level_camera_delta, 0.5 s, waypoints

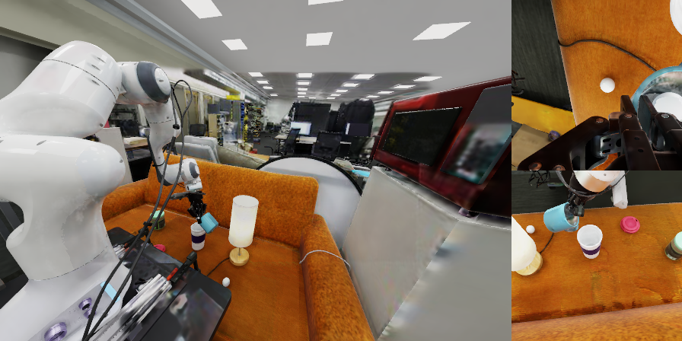R -251 563 637, 31 85 -43, 33 33 89, 11. Camera 817, 3 35 94, 100 -10 0

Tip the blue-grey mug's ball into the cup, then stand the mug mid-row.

R499498501499500499489
